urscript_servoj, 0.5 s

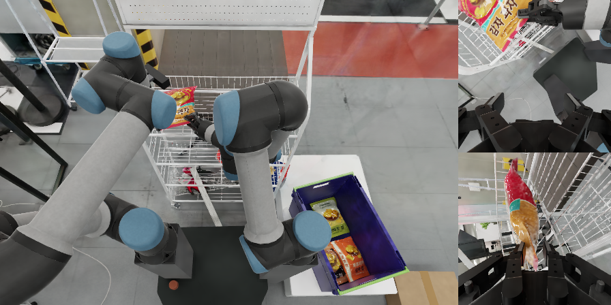R joints -161 -53 133 -233 -66 80, 461 157 106, 64 65 -42, -31 -29 -91, 27. L joints -204 -118 117 -88 -91 17, 321 251 303, -2 0 -100, -66 -75 1, 85. Camera -198 6 1024, 49 -1 -87, 1 -100 2
servoj([-2.8129, -0.9211, 2.3256, -4.0704, -1.1531, 1.3887]) # right
rq_move(175) # right
servoj([-3.5593, -2.0515, 2.0350, -1.5410, -1.5816, 0.3034]) # left
rq_move(0) # left

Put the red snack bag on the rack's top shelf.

servoj([-2.8076, -0.8943, 2.3066, -4.0922, -1.1561, 1.3930]) # right
